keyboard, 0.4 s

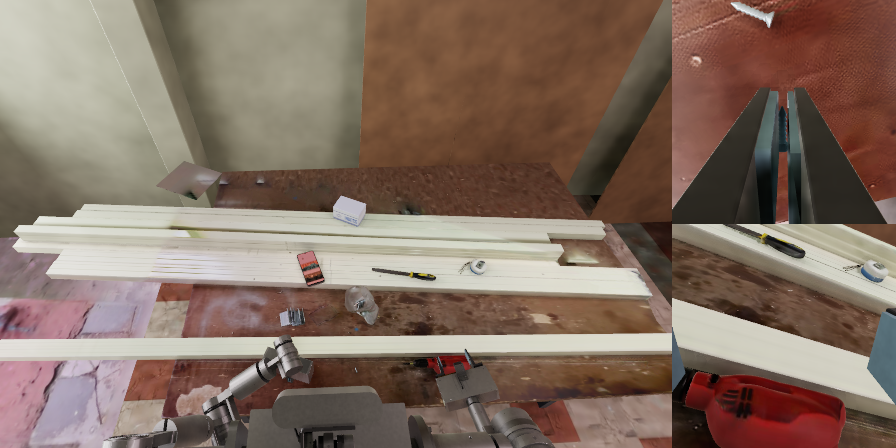R 373 1132 425, -7 37 93, 95 -26 17, 82. L -149 1240 404, -1 100 0, 95 1 -30, 3. Camera 1280, 0 75 66, 100 0 0

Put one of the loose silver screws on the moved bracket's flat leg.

L> a2 r15 w9 x3
